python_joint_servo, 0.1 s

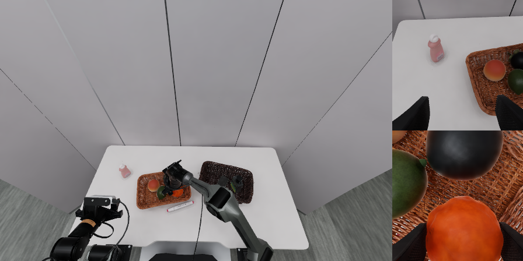R joints 49 134 -110 -2 66 9, 312 63 73, 3 6 -100, 67 -74 -3, 66. L joints -2 23 -32 2 52 -2, 170 308 281, 79 1 -62, 0 -100 -2, 65. Camera -64 -50 1000, 66 0 -75, 1 -100 1
right.servo_j([0.848, 2.346, -1.920, -0.038, 1.145, 0.162])
right.gripper.move(0.066)
left.servo_j([-0.033, 0.401, -0.553, 0.028, 0.908, -0.034])
left.gripper.move(0.065)

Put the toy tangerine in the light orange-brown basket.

right.servo_j([0.857, 2.355, -1.906, -0.056, 1.104, 0.174])
right.gripper.move(0.026)
